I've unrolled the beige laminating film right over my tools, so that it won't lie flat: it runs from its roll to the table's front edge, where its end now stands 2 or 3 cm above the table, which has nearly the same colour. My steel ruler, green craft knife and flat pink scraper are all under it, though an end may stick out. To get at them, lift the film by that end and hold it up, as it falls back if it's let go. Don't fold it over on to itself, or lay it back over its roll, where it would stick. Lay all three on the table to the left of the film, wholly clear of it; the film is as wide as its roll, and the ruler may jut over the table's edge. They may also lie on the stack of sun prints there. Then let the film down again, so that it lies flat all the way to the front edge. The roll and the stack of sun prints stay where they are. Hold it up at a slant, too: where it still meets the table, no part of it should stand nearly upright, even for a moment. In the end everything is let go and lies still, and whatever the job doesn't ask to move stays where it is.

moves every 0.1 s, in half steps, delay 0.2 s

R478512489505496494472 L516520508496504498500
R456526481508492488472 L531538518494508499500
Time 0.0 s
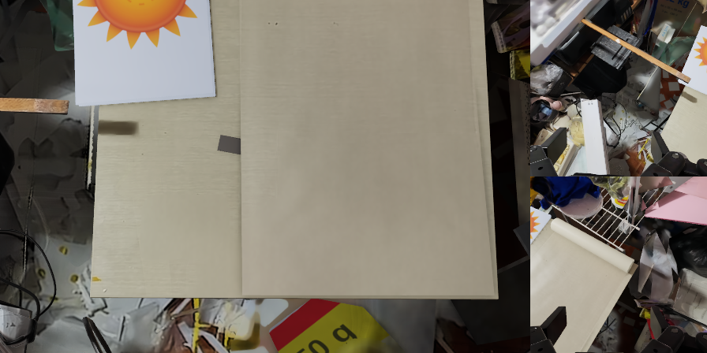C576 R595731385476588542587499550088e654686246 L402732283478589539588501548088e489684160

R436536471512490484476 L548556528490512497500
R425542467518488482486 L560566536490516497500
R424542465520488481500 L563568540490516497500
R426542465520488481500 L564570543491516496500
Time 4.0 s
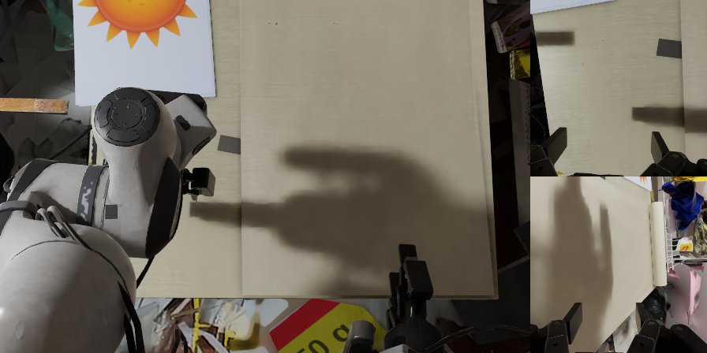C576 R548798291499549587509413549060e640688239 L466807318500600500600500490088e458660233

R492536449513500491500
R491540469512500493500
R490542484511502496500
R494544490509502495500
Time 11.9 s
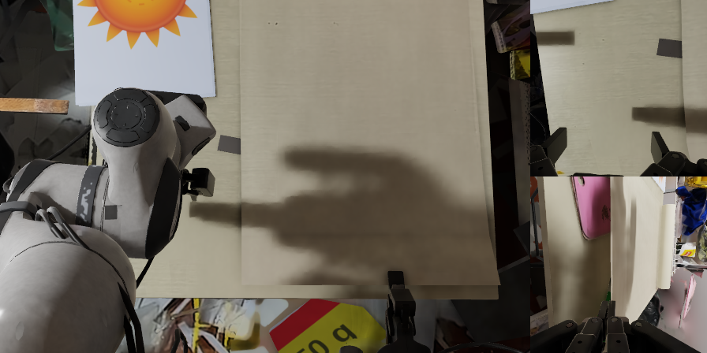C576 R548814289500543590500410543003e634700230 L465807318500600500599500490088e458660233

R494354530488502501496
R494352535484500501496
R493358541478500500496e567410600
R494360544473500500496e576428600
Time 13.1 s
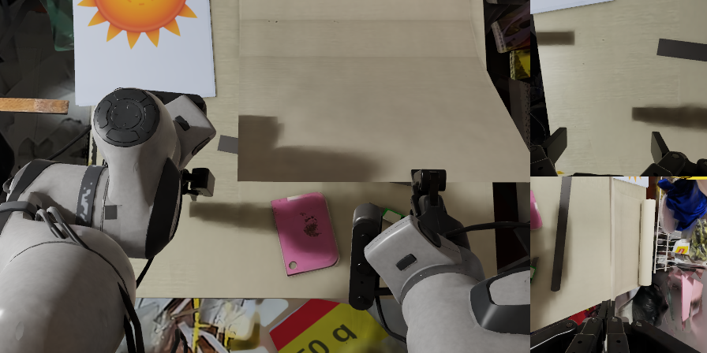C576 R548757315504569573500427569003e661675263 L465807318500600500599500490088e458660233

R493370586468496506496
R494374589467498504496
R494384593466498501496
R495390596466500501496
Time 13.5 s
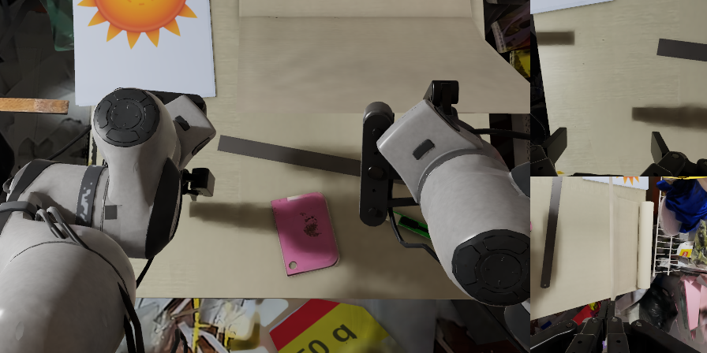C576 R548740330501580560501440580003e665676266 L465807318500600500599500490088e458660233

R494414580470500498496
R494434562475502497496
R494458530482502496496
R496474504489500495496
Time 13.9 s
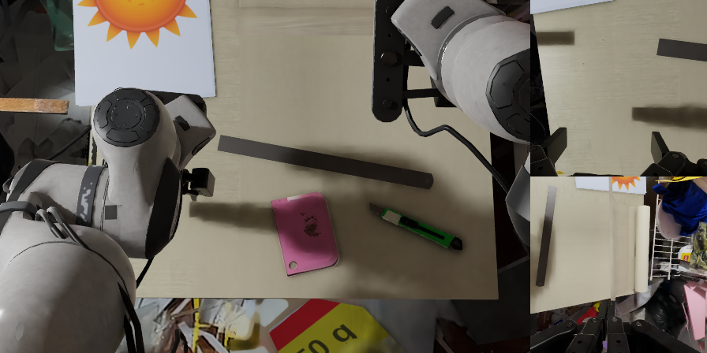C576 R548725346498588548501452588003e662672270 L465807318500600500599500490088e458660233

R495482488493500496496
R494486481
R494484481
R494484481
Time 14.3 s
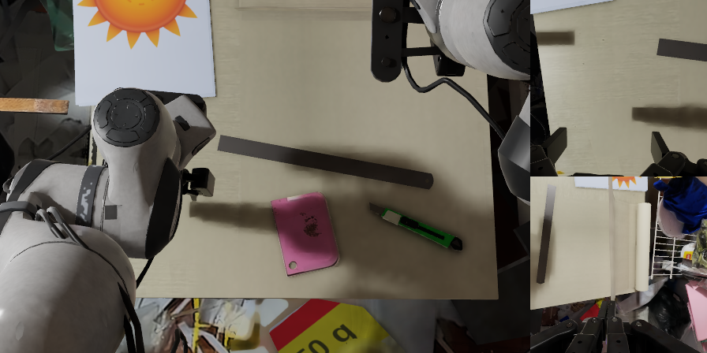C576 R548723350500590544501456590003e658669272 L465807318500600500599500490088e458660233

R494488481
R495494484
R495500488
R494502495
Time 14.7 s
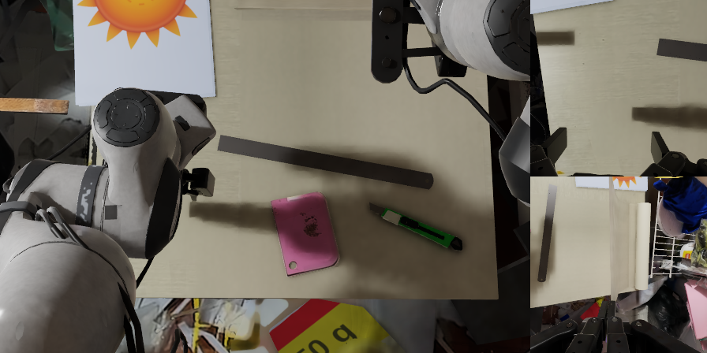C576 R548721349500590543501457590003e658669272 L465807318500600500599500490088e458660233

R494502499
R493502501
R493502501
R493500501
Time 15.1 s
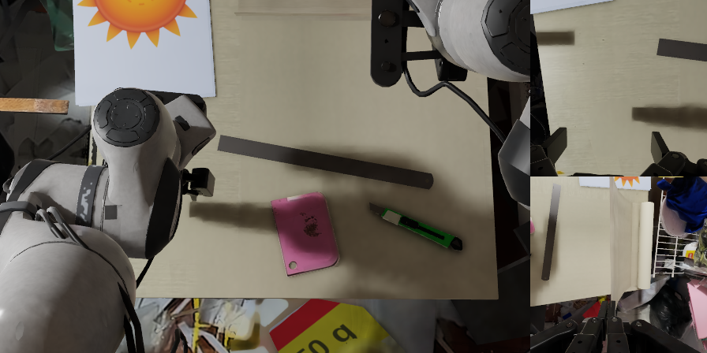C576 R548721348501591542501458591003e658669272 L465807318500600500599500490088e458660233

R493500501
R493500501
R493500501
R493500501
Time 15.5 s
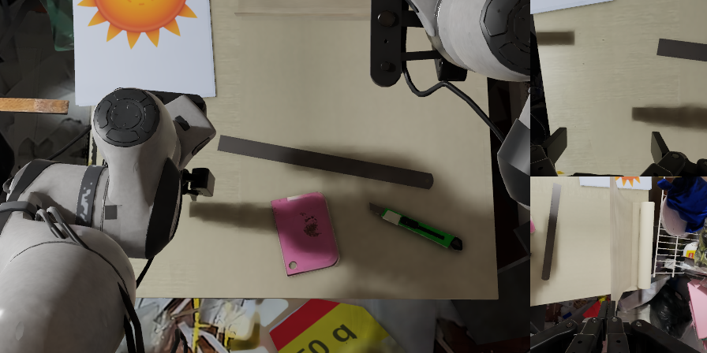C576 R549721348501591542500458591003e658669272 L465807318500600500599500490088e458660233

R493500501 L526508493501496498500
R493500501 L553514488501490498500
R493500501 L580520482499486497500
R493500501 L602524479500482496500
R493500501 L608528480500480496500
R493500501 L608530480503478495500
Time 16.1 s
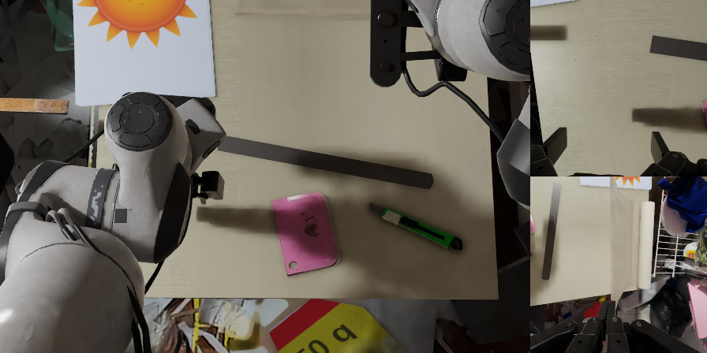C576 R549721348501591542500458591003e658669272 L470808316500600499600500493088e459660233

R493498501 L605532481503478495500
R493498501 L605534481501478494500
R493498501 L604534480500478496500
R493500501 L605534481500478496500
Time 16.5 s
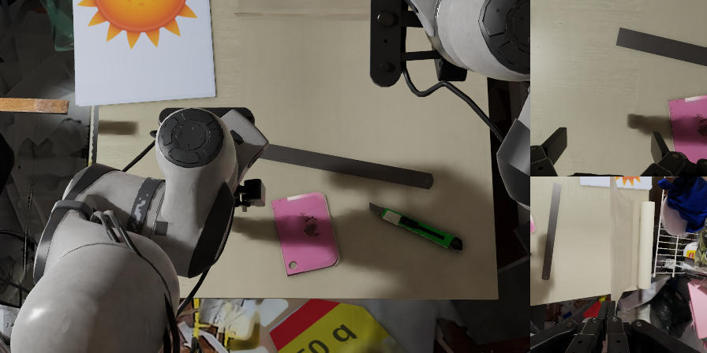C576 R549721348501591542500458591003e658669272 L485811313501600500600499501088e461660235

R493500501 L606532483500480496500
R493500501 L607532486500480496500
R493500501 L606532490502480496500
R493500501 L600534492502482496500
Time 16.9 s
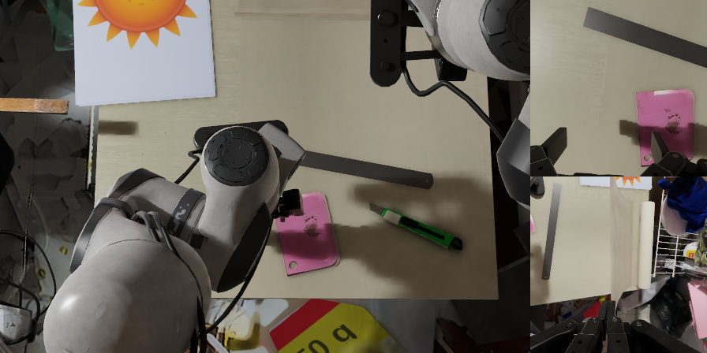C576 R549721348501591542500458591003e658669272 L498814308503600500600497510088e464661238

R493500501 L580530497500486496500
R493500501 L563534500500488496500
R493500501 L549538504499488497500
R493500501 L537534507501490498500
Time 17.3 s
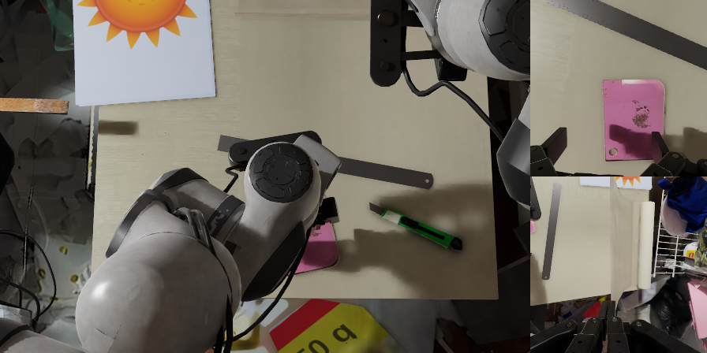C576 R549721348501591542500458591003e658669272 L510817306504600501599496516088e466663243

R493500501 L530538506501492498500
R493500501 L525538508
R493500501 L521536508
R493500501 L519530507
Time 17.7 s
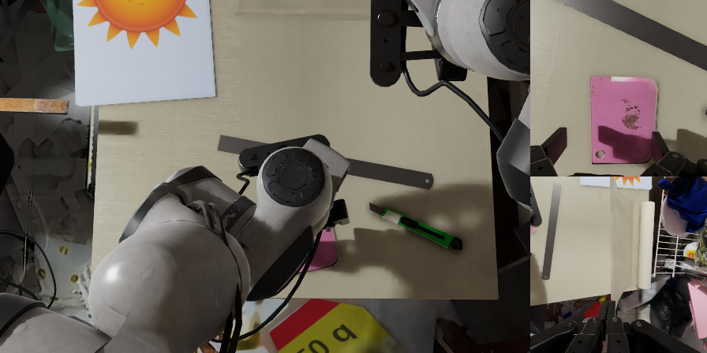C576 R549721348501591542500458591003e658669272 L513821305504600501598496519088e468665247

R493500501 L519528507
R493500501 L519528507
R493500501 L519530507
R493500501 L519532507
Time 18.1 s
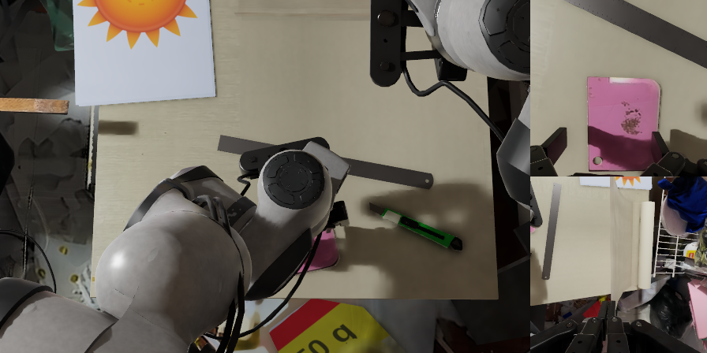C576 R549721348501591542500458591003e658669272 L513824305504600500598496519088e469667250

R493500501 L517528506
R493500501 L517522506
R493500501 L517516506
R493500501 L517512506
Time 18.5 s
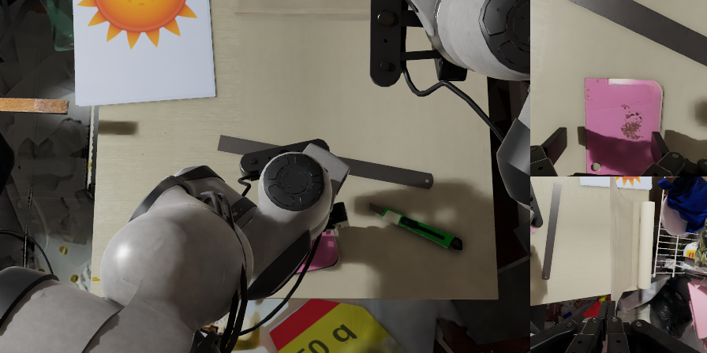C576 R549721348501591542500458591003e658669272 L514827305504600500598496519088e469668252

R493500501 L517510506
R493500501 L515508505
R493500501 L510508503
R493500501 L504504502
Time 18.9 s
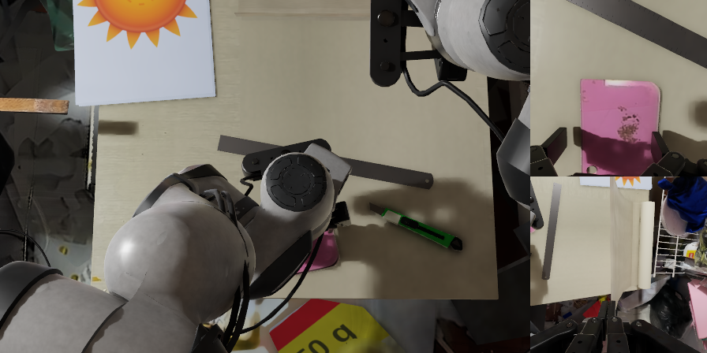C576 R549721348501591542500458591003e658669272 L515828306505600501598495520088e470669253

R493500501
R493500501
R493500501
R493500501
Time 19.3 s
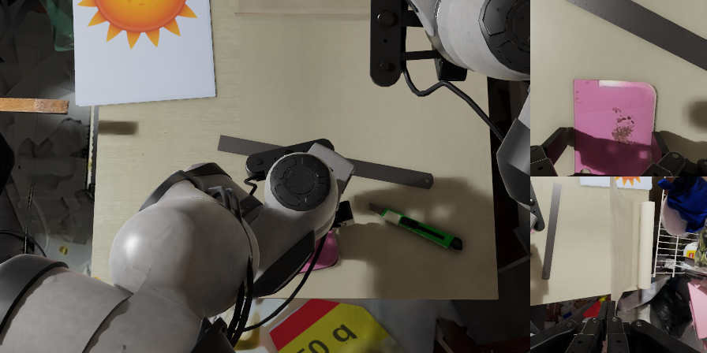C576 R549721348501591542500458591003e658669272 L516829306505600501598495521088e470670255

R493500501
R493500501 L500502500
R493500501 L504504502
R493500501 L504508502
R493500501 L504512500
R493500501 L504512500
R493500501 L504512500
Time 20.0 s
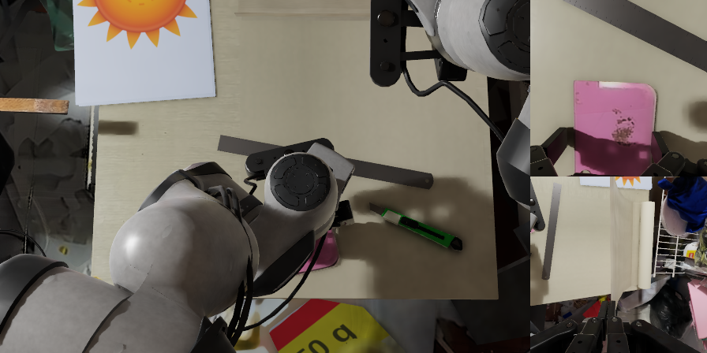C576 R549721348501591542500458591003e658669272 L516829306505600501598495521088e471670255

R493500501 L506510501
R493500501 L508508502
R493500501 L508508502498500504500
R493500501 L508508502499500506500
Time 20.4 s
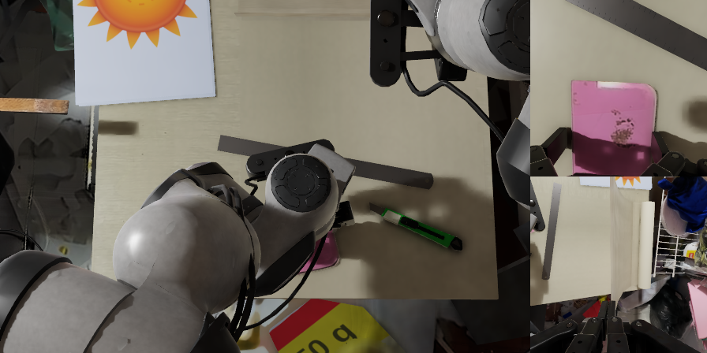C576 R549721348501591542500458591003e658669272 L516830306505600501598495521088e471671256

R493500501 L506508501497500510500
R493500501 L504508497495500511500
R493500501 L501508498496500509500
R493500501 L498506499496500507500
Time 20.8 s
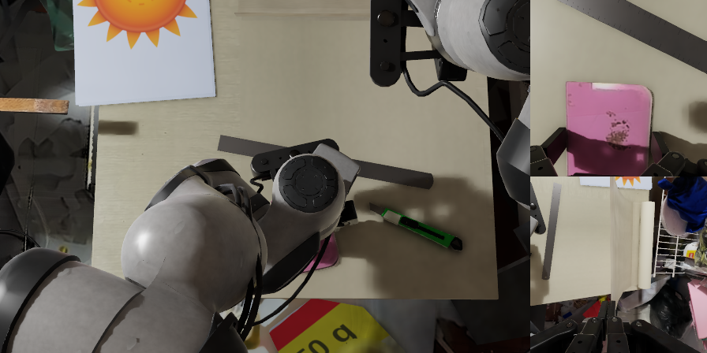C576 R549721348501591542500458591003e658669272 L517831307503600502598497521088e473671256

R493500501 L495506497
R493500501 L495506497
R493500501 L496504496
R493500501 L496504496
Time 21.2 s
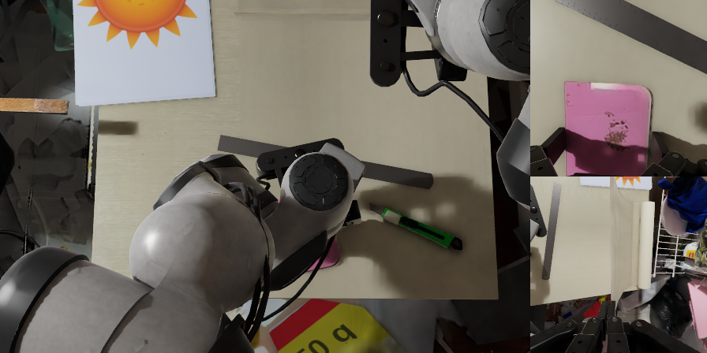C576 R549721348501591542500458591003e658669272 L518831307501600501598499521088e474672256

R493500501 L497504496
R493500501 L499504497
R493500501 L499504497
R493500501 L499504497
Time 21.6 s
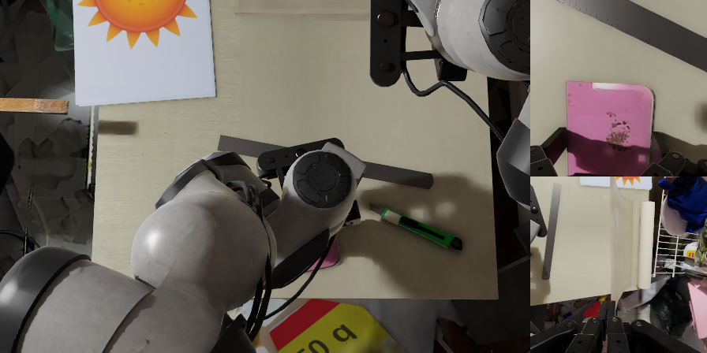C576 R549721348501591542500458591003e658669272 L517831307500600500598500521088e474672256

R493500501 L499504497
R493500501 L499502497
R493500501
R493500501 L499502497498500499493
R493500501 L499502497498500499493
R493500501 L497502496498500499491
R493500501 L496506494498500499494
R493500501 L496504494498500499487
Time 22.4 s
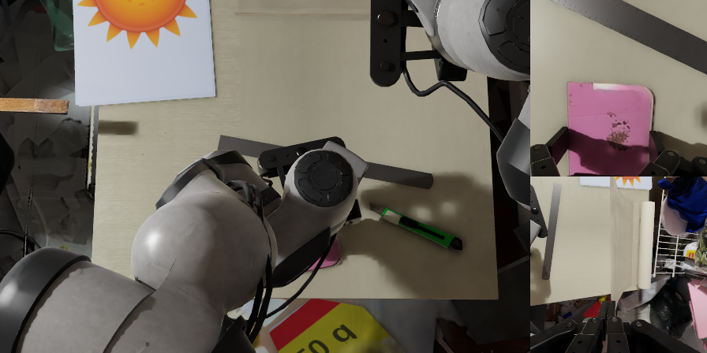C576 R549721348501591542500458591003e658669272 L518830307499600501598500520083e474672256

R493500501 L496504494498500499487
R493500501 L496492494498500499487
R493500501 L496480494
R493500501 L496454494
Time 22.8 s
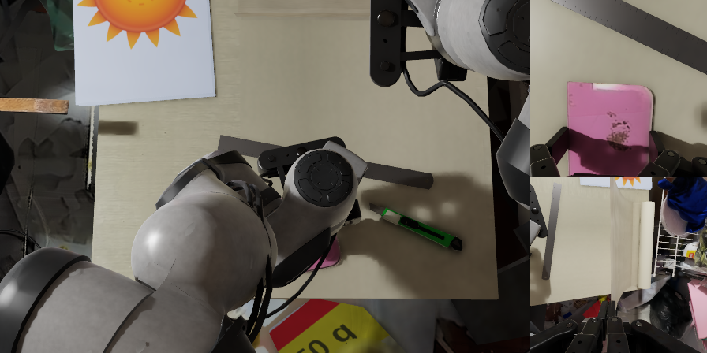C576 R549721348501591542500458591003e658669272 L518830307499600501598500520083e474671255

R493500501 L496428494
R493500501 L497430496
R493500501 L496440498
R493500501 L496458496
R493500501 L494472490
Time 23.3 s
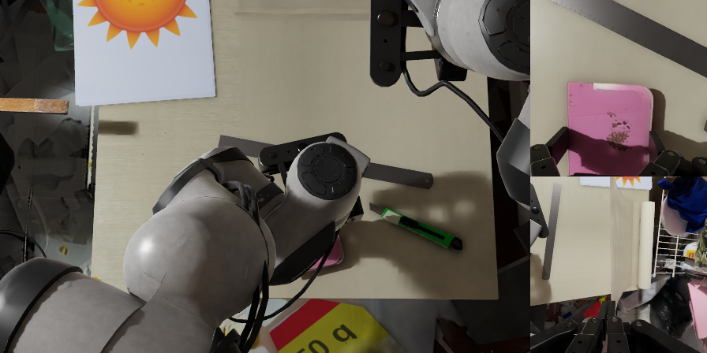C576 R549721348501591542500458591003e658669272 L518826307499600499598501522083e473670253

R493500501 L494482490
R493500501 L494488495
R493500501 L496492498
R493500501
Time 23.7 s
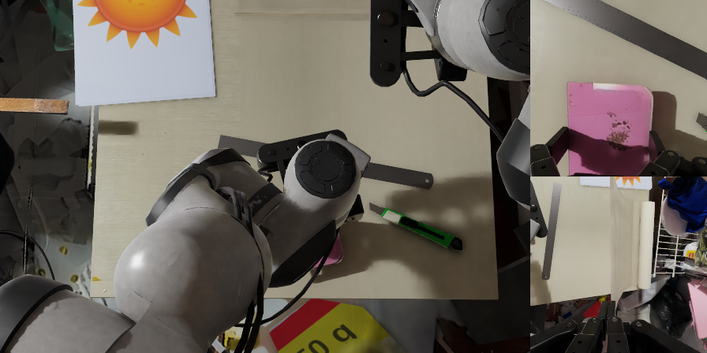C576 R548721348501591542500458591003e658669272 L517822307500600499598501521083e471667249

R493500501
R493500501 L504502502
R493500501 L504502502
R493500501 L504502502
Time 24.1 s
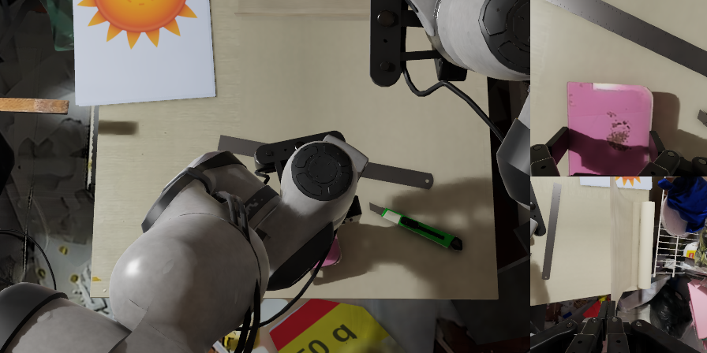C576 R548721348501591542500458591003e658669272 L517821306500600500598500520083e470666248

R493500501 L504502502
R493500501 L504502502
R493500501 L504502502
R493500501 L504502502
R493500501 L504502502
R493500501 L504502502
R493500501 L504502502
R493500501 L504502502
R493500501 L504502502
R493500501 L504502502
R493500501 L504502502
R493500501 L504502502
R493500501 L504504502
R493500501 L477504502500496500490
R493500501 L448504501500492500490
R493500501 L421502501500488500490
R493500501 L400502500500486500490
R493500501 L390498497503488499490
R493500501 L386492495503488499490
R493500501 L388486492504488500490
